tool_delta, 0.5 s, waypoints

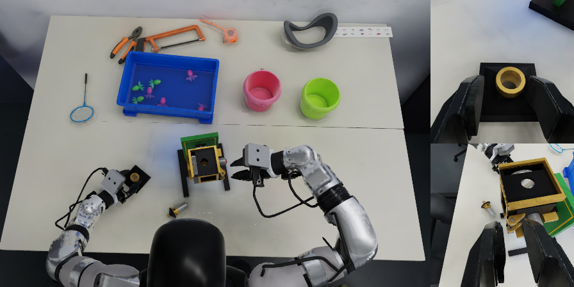R 54 824 238, -83 56 -1, -1 0 100, 24. L -236 1056 282, 54 49 68, 78 0 -62, 42. Camera 1079, 1 94 35, 100 -1 0

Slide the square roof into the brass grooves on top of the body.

R500500500500500500501 L499501502500499500458
